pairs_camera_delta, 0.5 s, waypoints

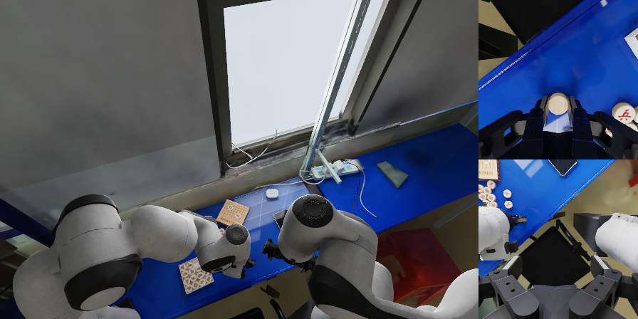R 136 296 699, 1 62 78, 94 27 -22, 85. L -3 432 1003, 1 62 78, -96 -20 17, 24. Camera 1077, -2 -62 -78

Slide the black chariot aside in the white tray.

L: position x=+0 y=-2 z=-4 rotation rx=+0.0 ry=+0.1 rz=+0.1 grip=+14
